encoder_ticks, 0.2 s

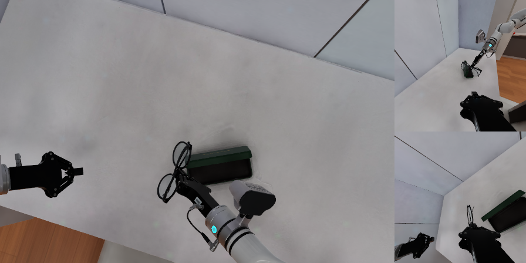R joints 26 93 -136 -97 -128 -27 238, 349 16 137, 38 69 -61, 2 -67 -74, 3. L joints 3 -91 76 92 87 85 -110, 294 219 189, 32 -69 -65, -91 -42 0, 0. Camera 364 -33 1004, 10 5 -99, 29 -96 -2
2341,3107,503,940,596,1739,4751,3,2082,1014,2913,3094,3043,3016,793,0

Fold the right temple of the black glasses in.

2263,3105,476,953,624,1856,4718,0,2082,1014,2913,3094,3042,3016,793,0
